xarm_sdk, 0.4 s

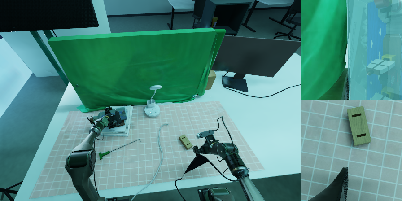R 230 -282 160, 41 8 -91, 19 -98 0, 99. L 532 283 119, 73 -9 -68, -69 -15 -71, 92. Camera -42 31 916, 66 -4 -75, -8 -100 -2
right.set_servo_cartesian([229.9, -281.6, 160.4, -179.8, -24.8, 11.0])
right.set_gripper_position(843)
left.set_servo_cartesian([532.4, 283.4, 119.0, -133.8, -9.7, -87.6])
left.set_gripper_position(784)

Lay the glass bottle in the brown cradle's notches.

right.set_servo_cartesian([229.7, -281.5, 160.2, -179.8, -24.7, 11.0])
right.set_gripper_position(850)
left.set_servo_cartesian([530.0, 282.5, 111.5, -134.6, -9.3, -87.5])
left.set_gripper_position(769)
